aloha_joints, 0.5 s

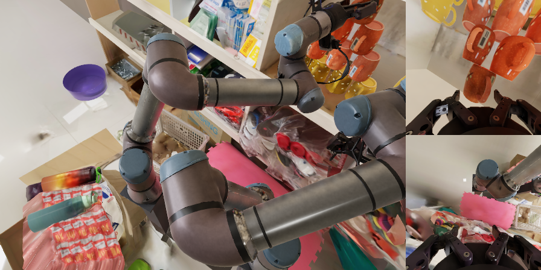R joints 45 -125 105 -70 -90 -45, 253 -344 1077, 0 0 -100, -1 100 0, 88. L joints 38 -67 75 -195 -67 -21, 672 -194 1325, 87 -47 12, 48 78 -41, 88. Camera -248 -144 1723, 49 28 -82, 49 -87 0
[0.664, -1.162, 1.311, -3.409, -1.163, -0.375, 1.00, 0.789, -2.178, 1.836, -1.216, -1.573, -0.781, 1.00]

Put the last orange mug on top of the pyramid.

[0.618, -1.231, 1.378, -3.375, -1.111, -0.340, 1.00, 0.789, -2.178, 1.836, -1.216, -1.573, -0.781, 1.00]
